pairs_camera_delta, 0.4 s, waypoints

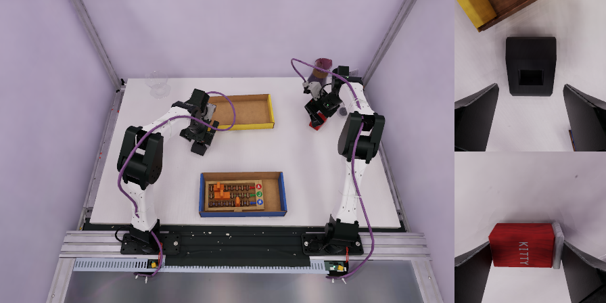R 388 -140 1146, -28 23 93, 69 -63 36, 76. L -111 -41 1087, 15 19 97, 92 33 -20, 77. Camera 966, -2 -49 -87

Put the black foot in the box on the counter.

R: position x=-8 y=-3 z=-23 rotation rx=-0.5 ry=-0.7 rz=-1.2 grip=-40 | L: position x=+4 y=+2 z=+23 rotation rx=+0.6 ry=+0.3 rz=+0.0 grip=+1
